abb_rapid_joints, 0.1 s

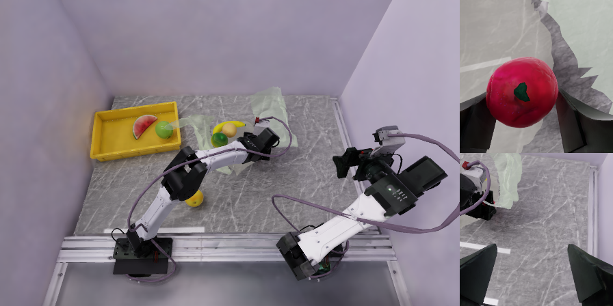R joints -62 47 75 -73 -65 -43, 187 -348 345, 94 16 -31, 17 -98 2, 84. L joints -54 135 108 -26 -29 -33, 388 -116 48, 70 -14 -70, -19 -98 1, 64. Camera -177 8 952, 52 -1 -85, -1 -100 1
T_ROB_R: MoveAbsJ [-62.4,46.7,74.5,-73.3,-64.8,-43.1], vmax, fine, tool0;
T_ROB_R: g_MoveTo 84.0;
T_ROB_L: MoveAbsJ [-54.1,135.1,108.2,-26.1,-28.6,-33.4], vmax, fine, tool0;
T_ROB_L: g_MoveTo 63.8;

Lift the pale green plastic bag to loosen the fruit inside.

T_ROB_R: g_MoveTo 84.7;
T_ROB_L: MoveAbsJ [-54.5,136.6,107.3,-24.6,-28.3,-34.5], vmax, fine, tool0;
T_ROB_L: g_MoveTo 78.3;
